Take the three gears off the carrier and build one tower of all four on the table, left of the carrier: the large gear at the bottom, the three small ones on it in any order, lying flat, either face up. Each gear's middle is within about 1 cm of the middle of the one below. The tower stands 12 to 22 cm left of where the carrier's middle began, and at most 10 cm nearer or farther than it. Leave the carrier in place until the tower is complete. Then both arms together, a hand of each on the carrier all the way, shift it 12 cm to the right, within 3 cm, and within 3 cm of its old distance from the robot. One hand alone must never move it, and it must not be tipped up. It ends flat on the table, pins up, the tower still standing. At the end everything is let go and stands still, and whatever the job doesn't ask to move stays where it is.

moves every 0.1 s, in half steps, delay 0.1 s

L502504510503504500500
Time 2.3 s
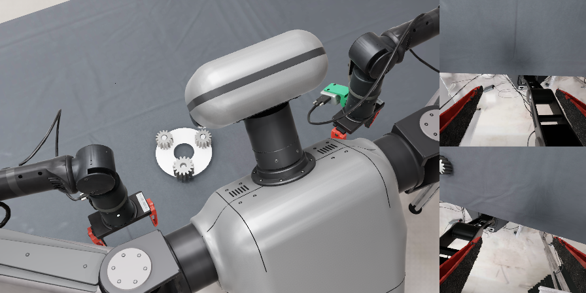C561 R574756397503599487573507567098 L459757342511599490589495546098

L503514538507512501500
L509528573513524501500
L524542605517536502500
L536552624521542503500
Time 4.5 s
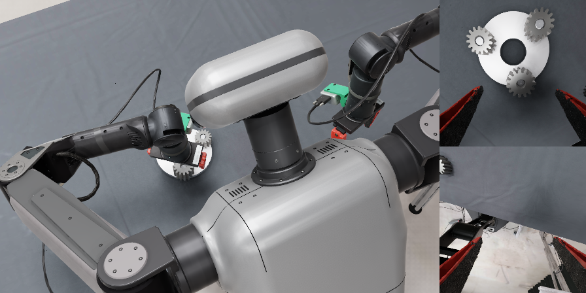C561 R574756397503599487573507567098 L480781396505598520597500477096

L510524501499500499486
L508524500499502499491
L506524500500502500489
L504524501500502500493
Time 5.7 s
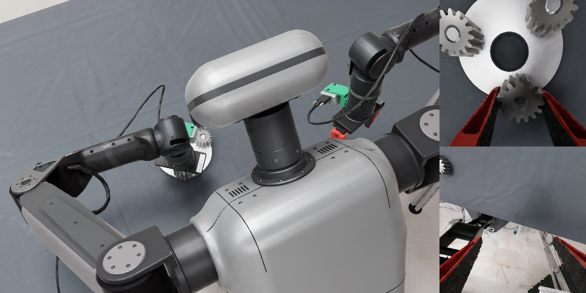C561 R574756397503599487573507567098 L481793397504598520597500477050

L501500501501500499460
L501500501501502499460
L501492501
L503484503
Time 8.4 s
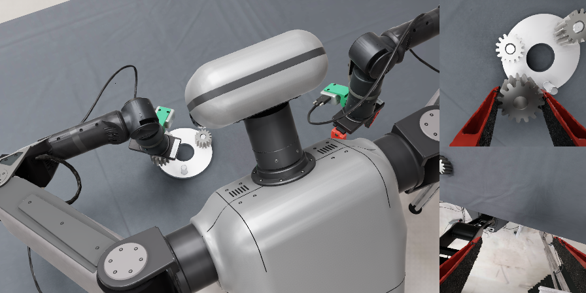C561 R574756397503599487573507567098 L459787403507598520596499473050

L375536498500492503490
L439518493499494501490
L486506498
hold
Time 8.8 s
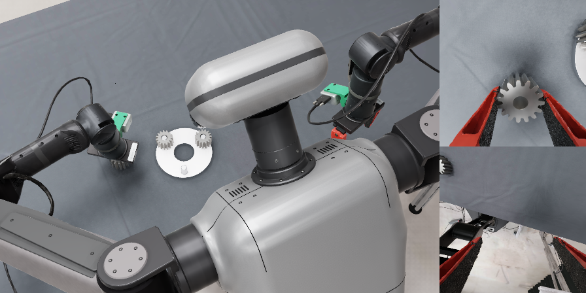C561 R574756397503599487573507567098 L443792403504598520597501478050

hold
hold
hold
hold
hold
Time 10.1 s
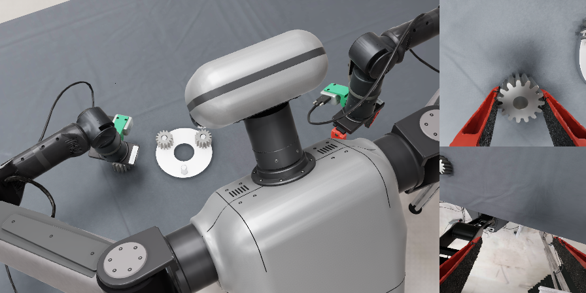C561 R574756397503599487573507567098 L443795402505598519597500477050

L503506503501500499520
L501506501500500500520
L500502500500500500517
hold
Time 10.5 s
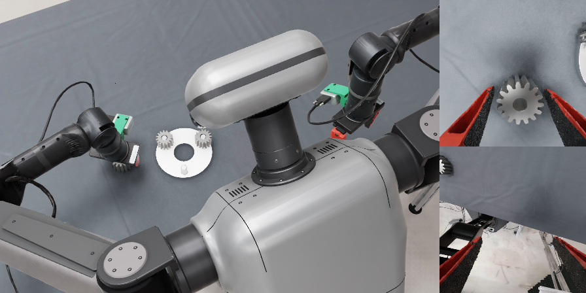C561 R574756397503599487573507567098 L443795404505598520597500477069

L498490496
L498480496
L499452499
L496432496
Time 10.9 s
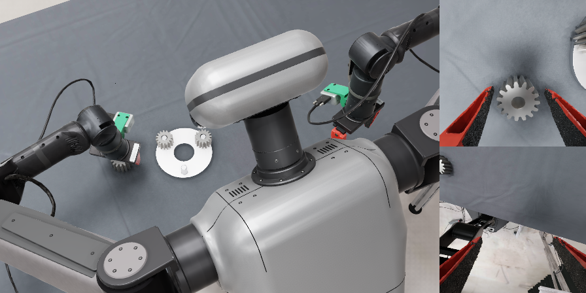C561 R574756397503599487573507567098 L444791403506598520597499476069

L493432499
L493446499
L494472497
L494490495
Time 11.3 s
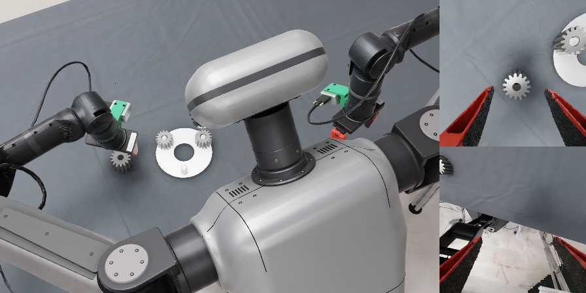C561 R574756397503599487573507567098 L444780404506598521597499476069

L494500495
L497502494
L497502494
L497502494
L498502496
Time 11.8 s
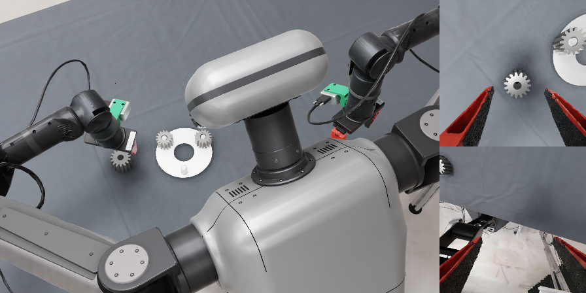C561 R574756397503599487573507567098 L444780404505598521597500476069

hold
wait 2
L507504507497502500500
L532512527492508503500
L568522550483514507500
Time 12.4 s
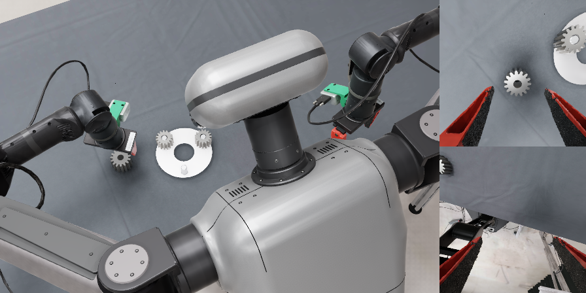C561 R574756397503599487573507567098 L443781404505598519597500477069

L609524564481522507500
L632520563479526505500
L628516549480524504500
L596508531487518502500
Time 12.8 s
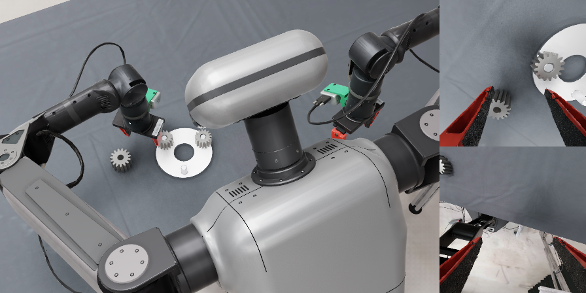C561 R574756397503599487573507567098 L459785414501600504594501466069

L552504514494510500500
L516502503
hold
hold
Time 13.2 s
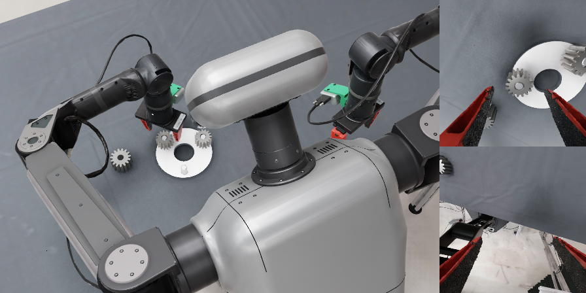C561 R574756397503599487573507567098 L468785417500600500592500460069

hold
L503512500
L503522497
L504528498500500500493
L504528498501500499493
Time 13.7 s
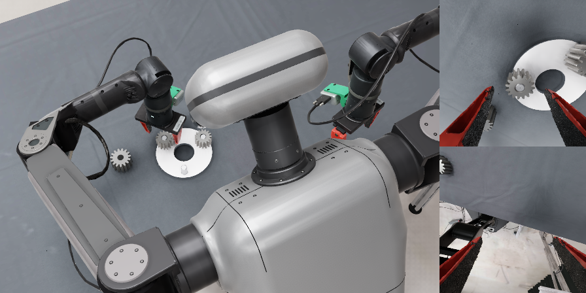C561 R574756397503599487573507567098 L468788416500600500592500461066

L504528501501502499490
L504528501501502499494
L503518503
L506508503500500500460
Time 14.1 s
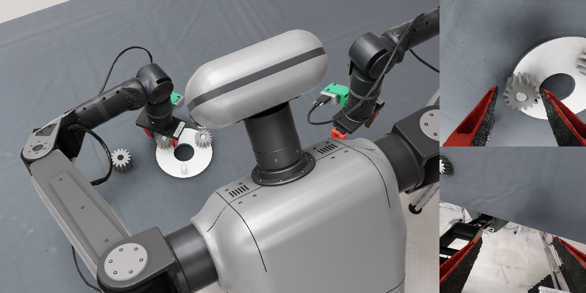C561 R574756397503599487573507567098 L468793415500600500592500461057

L504500504500500500460
L504500504501500499460
L504500504501502499460
L503500503501502499460
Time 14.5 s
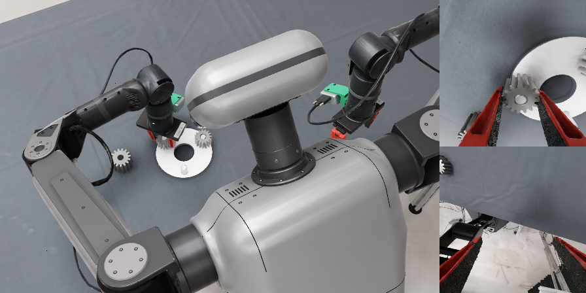C561 R574756397503599487573507567098 L468793415500600499592500461041

L503500503501500499460
L503492503
L503484503
L501474501
L500464503
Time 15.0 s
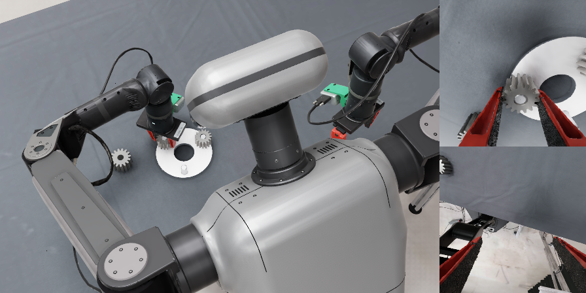C561 R574756397503599487573507567098 L468793415500600499592499461041

L500458503
L499458501
L499460501
L497462503
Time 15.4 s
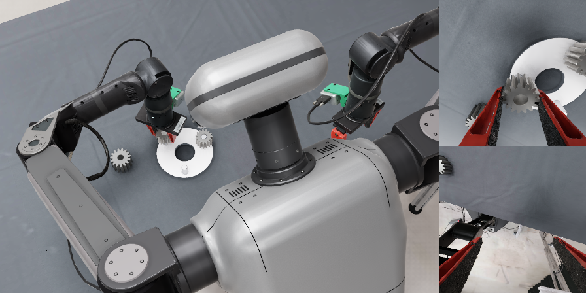C561 R574756397503599487573507567098 L469786416501600499592498461041

L494474503
L493486502
L494494500
L493494499
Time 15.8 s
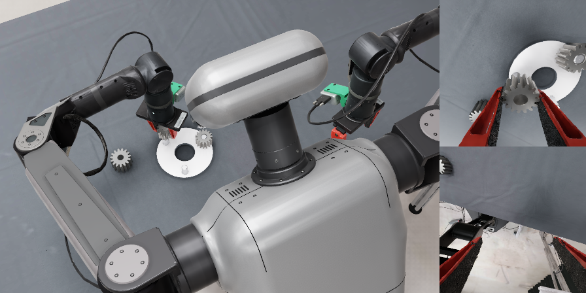C561 R574756397503599487573507567098 L470783416502600500592498460041

L493494499
L494494500
L497496500
hold
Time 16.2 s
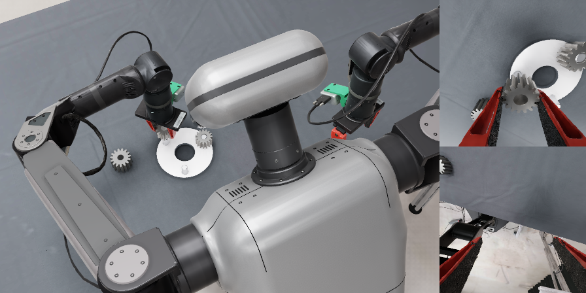C561 R574756397503599487573507567098 L469783416501600500592499461041

hold
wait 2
L483502495
L442506477
L393512454
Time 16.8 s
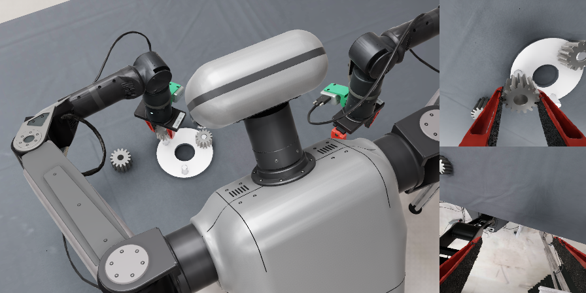C561 R574756397503599487573507567098 L466783414501600500591499459041

L362516435
L366516427
L407510445
L456506471
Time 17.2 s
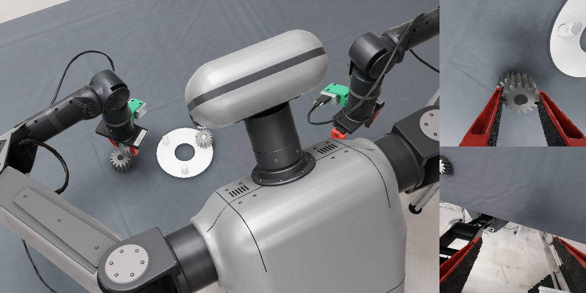C561 R574756397503599487573507567098 L445784404500600499592500460041

L493504493
L507504501
L506504500
L506504500
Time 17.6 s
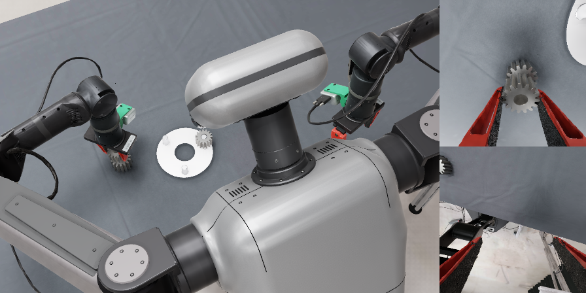C561 R574756397503599487573507567098 L441784402500600499592500462041

L504504501
L504504501
hold
hold
hold
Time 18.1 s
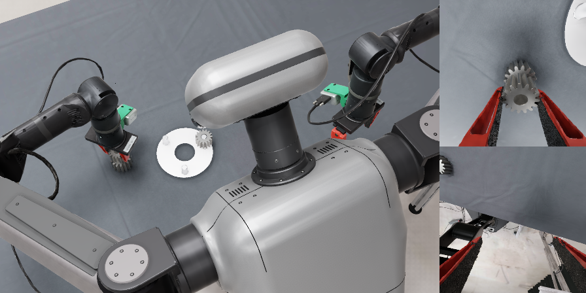C561 R574756397503599487573507567098 L442785402501600499592499461041

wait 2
L500504500
L500508500
L500512500
L500514500
L500512500
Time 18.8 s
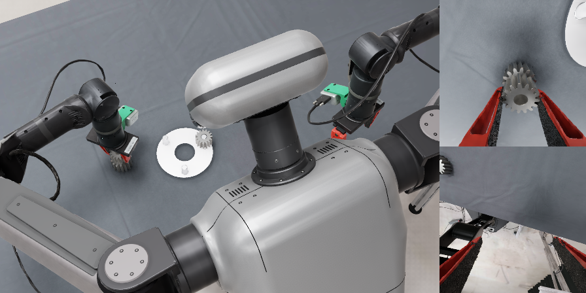C561 R574756397503599487573507567098 L442786402501600500592499460041

L500510500
L500508500500500500522
L500506500500500500522
L500502497499500501519
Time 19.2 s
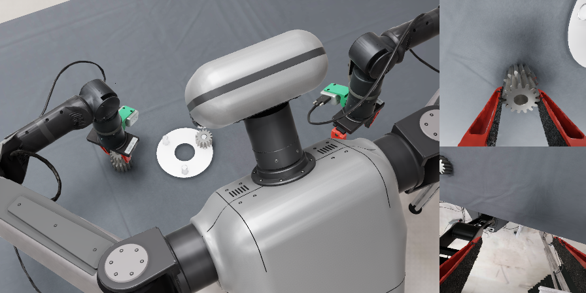C561 R574756397503599487573507567098 L442787402500600500592500460050

L500500497
L500490497
L498478496
L497454497
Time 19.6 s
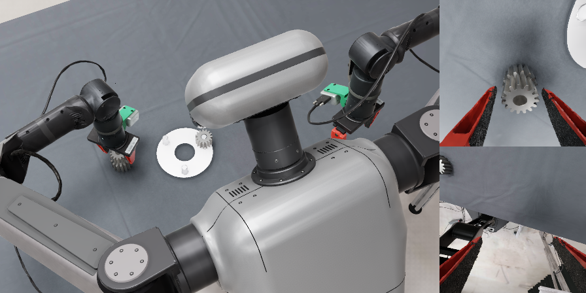C561 R574756397503599487573507567098 L443787402500600500592500460061

L496434499
L492436500
L491450498
L494474495
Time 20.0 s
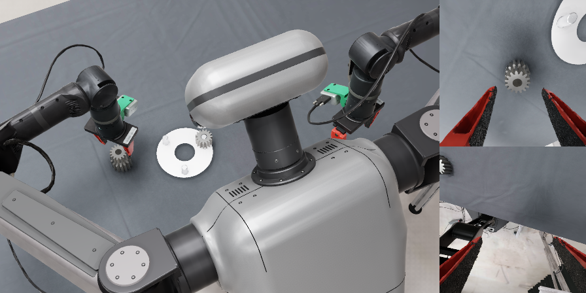C561 R574756397503599487573507567098 L443775403501600500591500459061

L496490496
L496498496
L496500496
L496500496
L497500494
L496500496
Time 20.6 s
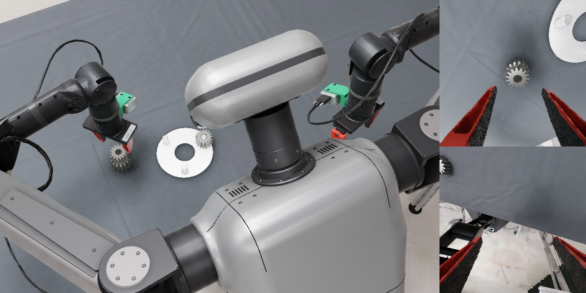C561 R574756397503599487573507567098 L443774402500600500591500460061

L497500497
hold
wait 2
L526510513504508496500
L591534542515530487500
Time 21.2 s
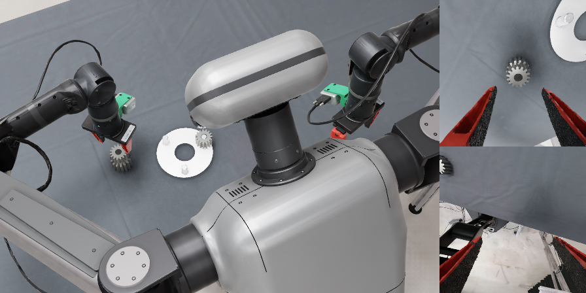C561 R574756397503599487573507567098 L443774402500600500592500460061

L681558572529558477500
L751566571532572470500
L760550552532568467500
L693526529524548476500
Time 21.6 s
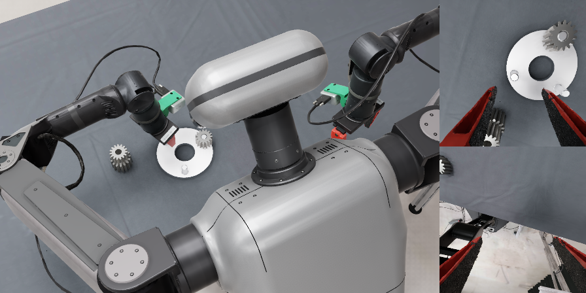C561 R574756397503599487573507567098 L481784416521596518567499426061

L594510509511522488500
L524504503503506497500
L500502506
L500502503
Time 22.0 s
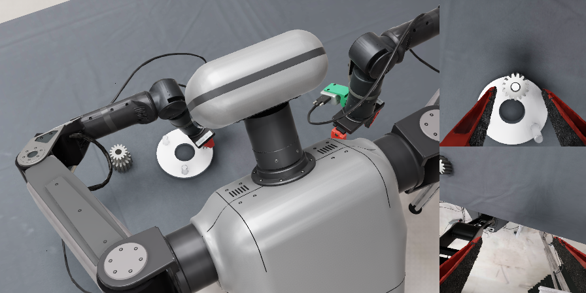C561 R574756397503599487573507567098 L492786416528594520560499420061

hold
hold
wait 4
L503510506
L506518508
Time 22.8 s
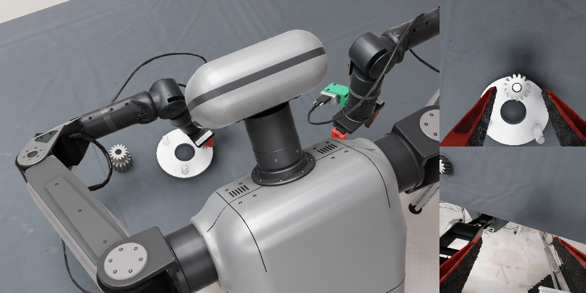C561 R574756397503599487573507567098 L492786417528594520559500420061

L507526504
L511528499
L507530498500500500496
L506528500
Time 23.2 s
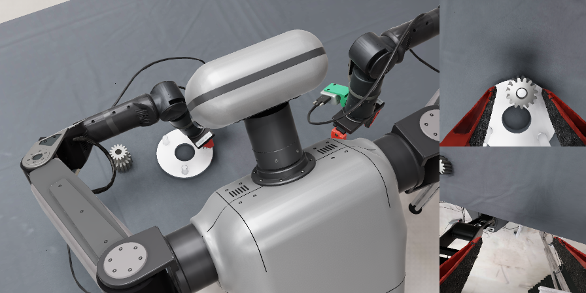C561 R574756397503599487573507567098 L492790418527594521560500420061

L507518498499500499460
L507506498499500499460
L504500498500500500460
L503500500500500500460
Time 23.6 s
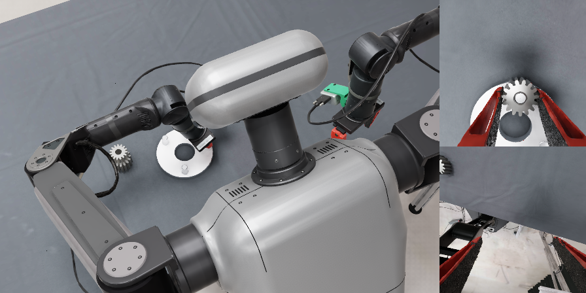C561 R574756397503599487573507567098 L493793418528594520560500420042

L503500500500500500460
L503500500500500500460
L503492500
L503484500
L503474500
L501464501
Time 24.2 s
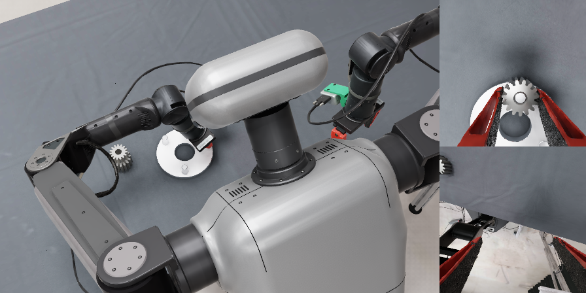C561 R574756397503599487573507567098 L493793418528594520560499420042

L500458503
L499458501
L499442501
L499428501
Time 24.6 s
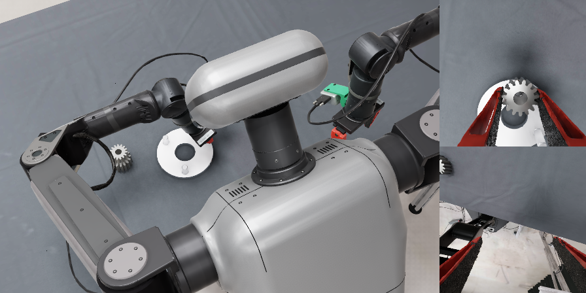C561 R574756397503599487573507567098 L493786418528594520560499420042

L496430504
L496442504
L496468502
L496484502
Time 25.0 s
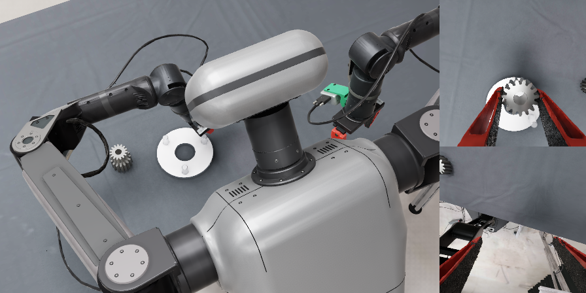C561 R574756397503599487573507567098 L493774418528594520560500420042

L496494499
L496496499
L497496500
L497494500
L499496499
hold
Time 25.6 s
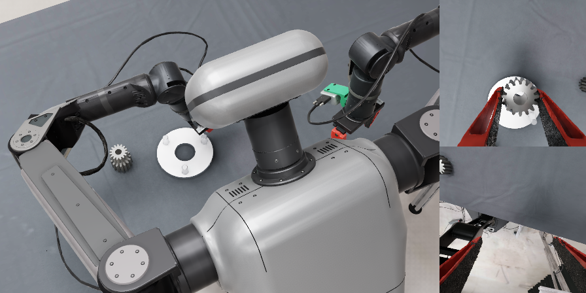C561 R574756397503599487573507567098 L493774418528594520560500420042

hold
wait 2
L486502498
L446508494499502501490
L394514485
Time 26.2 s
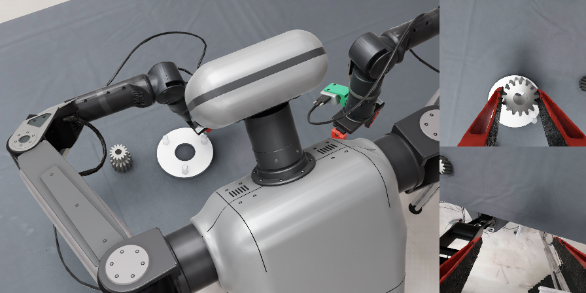C561 R574756397503599487573507567098 L490774417528594519558499419042

L347518475
L320518461497494500490
L315516448497492500490
L333512443500492500490
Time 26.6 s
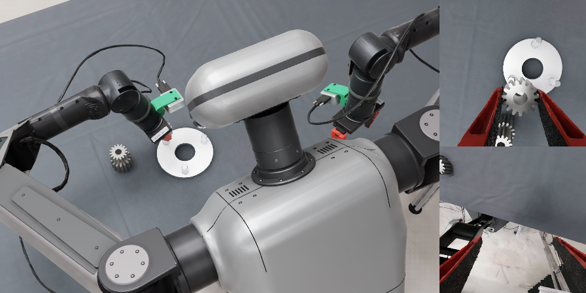C561 R574756397503599487573507567098 L461777411528594519557499418042

L367508447501494499490
L414504460
L464502481
L493502496
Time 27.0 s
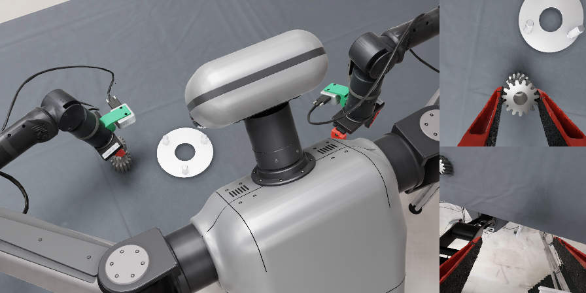C561 R574756397503599487573507567098 L442777403527594520560499420042

L506502500
L506502500
L506502500
L506502500
hold
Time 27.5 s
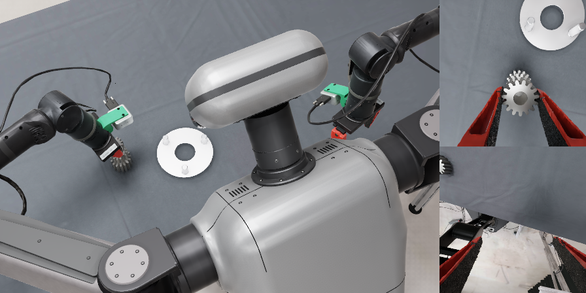C561 R574756397503599487573507567098 L442777403527594520560499420042

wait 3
L501504501
L500510500
L499516501
L499516501
L497514503
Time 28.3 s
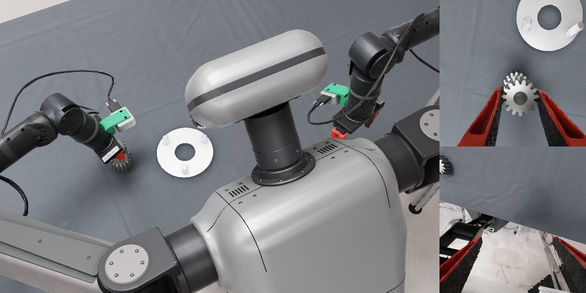C561 R574756397503599487573507567098 L443779403529594519559499419042

L496510502
L496506502501498501520
L496504502501498501520
L494502500500498500518
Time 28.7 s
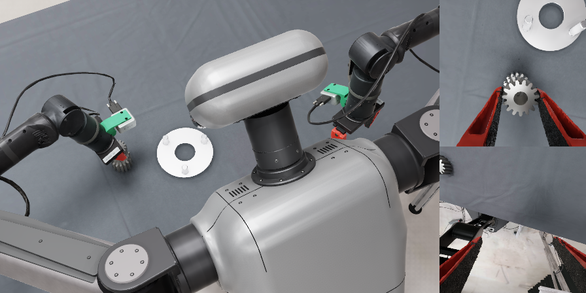C561 R574756397503599487573507567098 L443780403528594521559500419059

L493500499
L493490499
L496480499
L494462500
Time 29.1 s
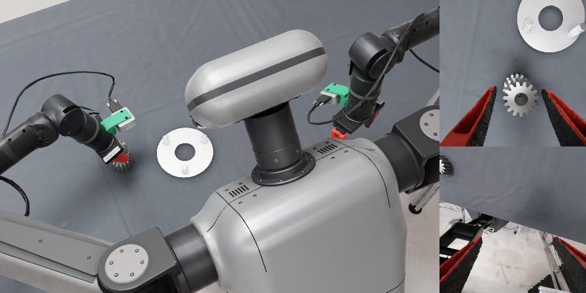C561 R574756397503599487573507567098 L444779403529593520559499419061

L494452497
L507442469504502496500
L521436441508506488500
L524434422509508484500
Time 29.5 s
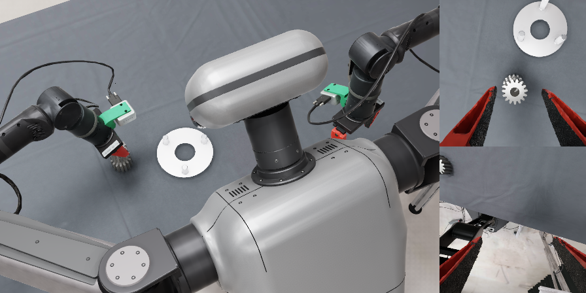C561 R574756397503599487573507567098 L446770400532592521557499418061

L522432422512508484500
L522432422512508484500
L522434422510508482500
L523434424510506482500
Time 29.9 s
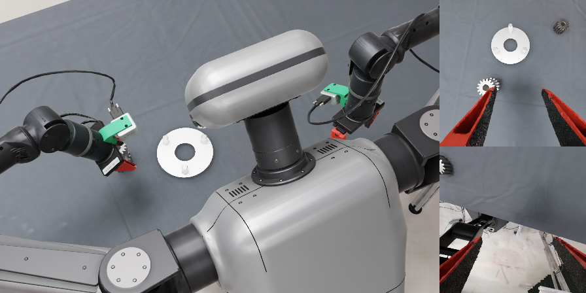C561 R574756397503599487573507567098 L454756386546585525550498414061

L525434425512506484500
L518444435509506487500
L513454447507504490500
L504476471504500496500
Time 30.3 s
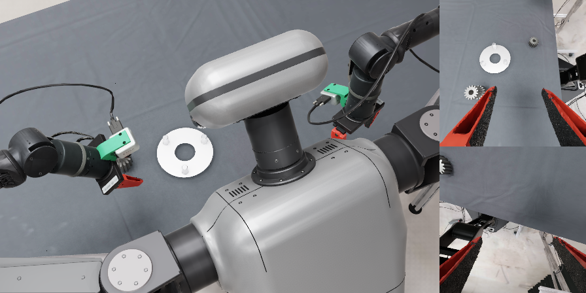C561 R574756397503599487573507567098 L460744372557578528545499411061

L498492490
L496500499
hold
hold
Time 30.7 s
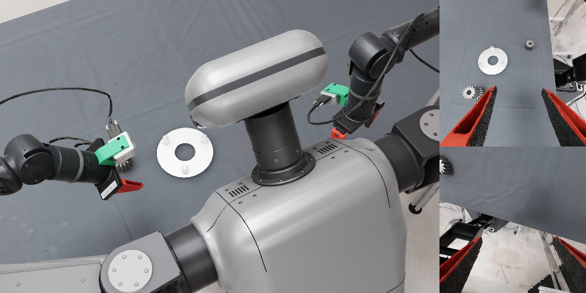C561 R574756397503599487573507567098 L460742370558577528545499411061

R494504500500498503500
R480512501498492509500
R460524499497484516500
R443536497497478524500
R427548491496470531500
